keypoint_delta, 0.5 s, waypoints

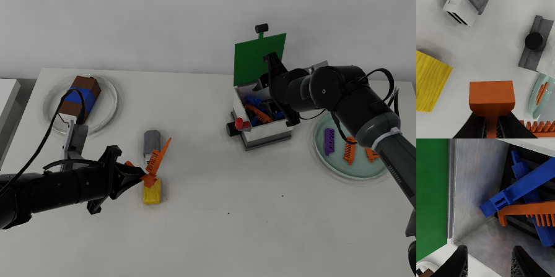R 114 556 431, -40 82 42, 35 56 -75, 32. L -140 585 260, 66 61 44, 40 -78 48, 12. Camera 688, 0 86 51, 100 0 0

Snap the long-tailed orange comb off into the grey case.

R486431464461455511417456492 L500500500495509494504491505
